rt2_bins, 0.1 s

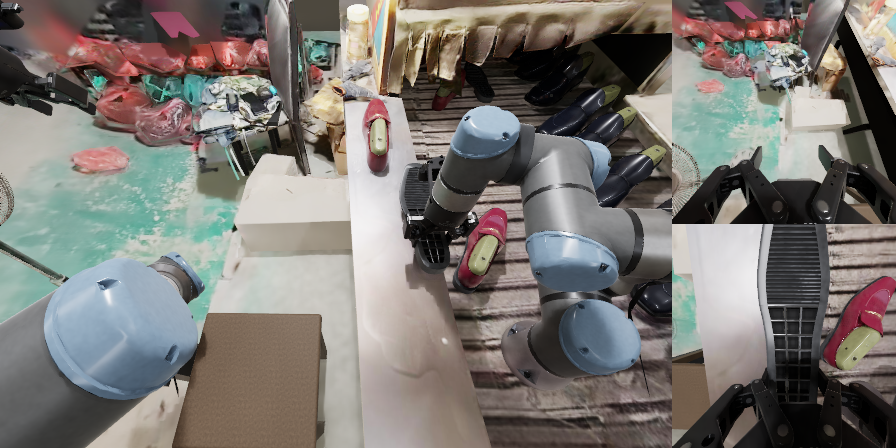R 201 -212 188, 0 0 -100, 3 -100 0, 71. L 370 524 414, 47 0 -88, -1 -100 0, 87. Camera -121 -19 752, 55 3 -83, 2 -100 -2

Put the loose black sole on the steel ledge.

0 127 135 123 128 128 128 164 128 128 128 128 128 128 1
